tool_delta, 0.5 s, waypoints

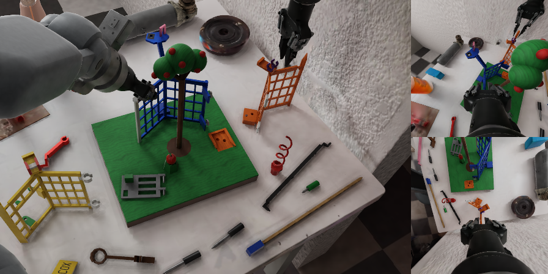R 230 664 697, 0 100 1, -34 0 94, 21. L -65 686 595, 34 82 45, 81 -1 -58, 24. Camera 845, 6 81 58, 100 -8 0

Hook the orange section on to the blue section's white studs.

R504499552500502499499 L500500500500500500501
